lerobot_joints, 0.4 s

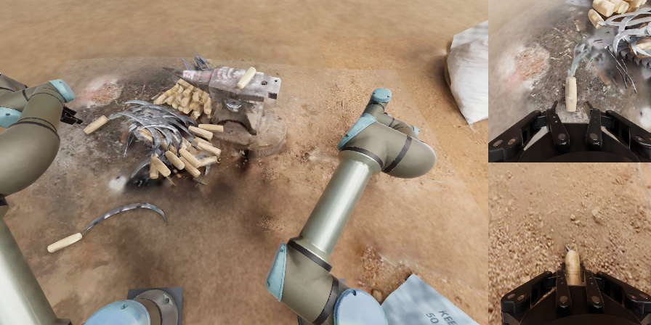R joints 53 -13 44 -128 -102 -121, 750 -716 19, -4 -24 -97, -99 11 2, 32. L joints 118 -28 46 -120 -109 -104, 765 711 215, 31 -21 -93, -74 -66 -10, 60. Camera 77 -4 957, 50 -4 -87, -4 -100 2
{"right_j1.pos": 53.3, "right_j2.pos": -13.1, "right_j3.pos": 43.6, "right_j4.pos": -127.8, "right_j5.pos": -102.4, "right_j6.pos": -120.6, "right_grip.pos": 37, "left_j1.pos": 118.2, "left_j2.pos": -27.6, "left_j3.pos": 45.9, "left_j4.pos": -119.6, "left_j5.pos": -109.4, "left_j6.pos": -103.7, "left_grip.pos": 69}

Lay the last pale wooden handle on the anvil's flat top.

{"right_j1.pos": 53.4, "right_j2.pos": -15.2, "right_j3.pos": 45.2, "right_j4.pos": -127.1, "right_j5.pos": -102.4, "right_j6.pos": -120.5, "right_grip.pos": 0, "left_j1.pos": 117.6, "left_j2.pos": -26.5, "left_j3.pos": 46.0, "left_j4.pos": -121.0, "left_j5.pos": -109.0, "left_j6.pos": -103.8, "left_grip.pos": 69}
